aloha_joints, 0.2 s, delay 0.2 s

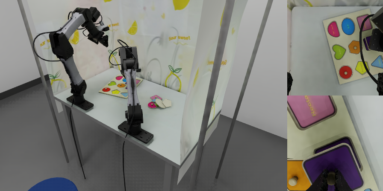R joints 45 133 115 -62 6 56, 355 108 58, 18 3 -98, -19 -98 -7, 10. L joints 11 76 100 -84 7 11, 274 267 325, 49 -1 -87, -3 -100 0, 94. Camera -633 -763 787, 67 51 -54, 60 -80 0
[0.200, 1.330, 1.738, -1.468, 0.117, 0.194, 1.00, 0.793, 2.328, 2.001, -1.082, 0.108, 0.980, 0.11]

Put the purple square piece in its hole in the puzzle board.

[0.200, 1.330, 1.738, -1.468, 0.117, 0.194, 1.00, 0.807, 2.355, 1.983, -1.043, 0.099, 0.978, 0.00]
